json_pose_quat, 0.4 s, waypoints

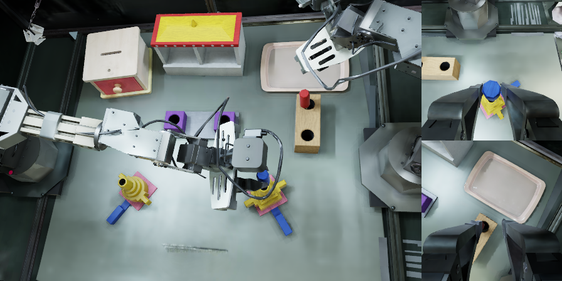R 164 -267 222, 37 22 -90, 50 -87 -1, 22. L -74 -158 194, -1 -68 -73, -100 1 0, 23. Camera -241 -192 854, 33 20 -92, 7 -98 -18
{"right": {"position": [0.164, -0.267, 0.222], "rotation": [0.061, -0.943, -0.249, -0.212], "gripper": 0.022}, "left": {"position": [-0.074, -0.158, 0.194], "rotation": [0.261, 0.653, -0.662, 0.259], "gripper": 0.023}}

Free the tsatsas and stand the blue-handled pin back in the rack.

{"right": {"rotation": [0.061, -0.943, -0.249, -0.211], "gripper": 0.023}, "left": {"position": [-0.074, -0.154, 0.172], "rotation": [0.253, 0.656, -0.665, 0.253], "gripper": 0.010}}
